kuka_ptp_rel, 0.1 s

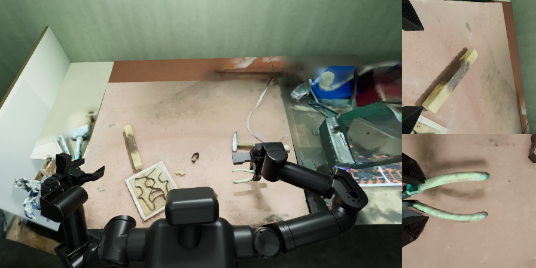R joints 72 -103 -71 -138 -10 56 75, 355 -291 67, 3 2 -100, 100 6 3, 48. L joints 4 35 47 -141 -18 81 -91, 376 449 176, 76 -29 -59, -37 -93 -1, 103. Camera -124 -49 1155, 55 1 -83, -1 -100 -2

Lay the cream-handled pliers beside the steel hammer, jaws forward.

R: PTP_REL {A1 0.18, A2 -2.18, A3 0.12, A4 3.11, A5 0.65, A6 -3.86, A7 -0.16}
R: GRIP(3.3)
